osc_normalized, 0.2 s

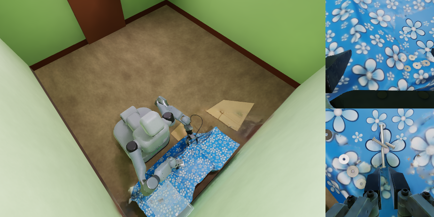R 341 66 37, 18 28 -94, 84 -54 0, 12. L 295 320 108, 77 -26 -59, -29 -96 4, 101. Camera 440 -253 1860, -36 31 -88, 66 76 0

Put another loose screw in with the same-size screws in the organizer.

[0.054, 0.086, -0.122, 0.012, 0.001, 0.071, 0.76, 0.000, 0.000, 0.000, 0.000, 0.000, 0.000, -1.00]
